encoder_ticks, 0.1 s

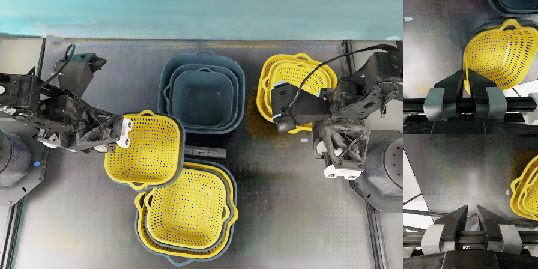R joints -10 -19 28 15 83 -9, -2 -217 211, -25 0 -97, 97 -7 -25, 14. L joints 4 -21 37 -4 60 -81, 8 179 178, -5 -25 -97, -4 -97 25, 4. Camera -129 12 716, 29 -2 -96, 2 -100 3
1933,1837,2370,2216,2992,1951,14,2093,1808,2465,2001,2732,1125,4

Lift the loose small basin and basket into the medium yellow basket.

1933,1837,2370,2216,2992,1951,14,2047,1848,2429,2013,2720,1085,0
